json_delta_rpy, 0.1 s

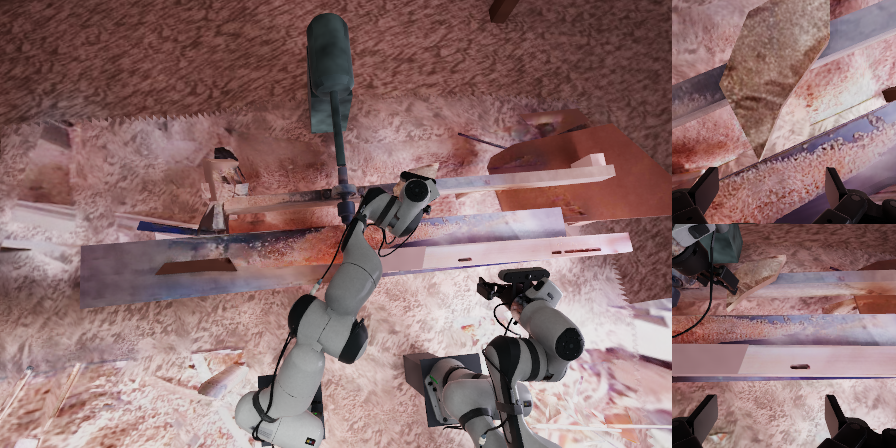R 342 -359 396, 47 0 -88, -1 -100 0, 90. L 629 -197 131, 7 -17 -98, -39 -91 13, 89. Camera 320 181 1585, 18 -7 -98, -9 -99 6

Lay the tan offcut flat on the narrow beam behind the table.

{"left": {"position": {"x": 0.2, "y": 0.5, "z": 0.3}}}
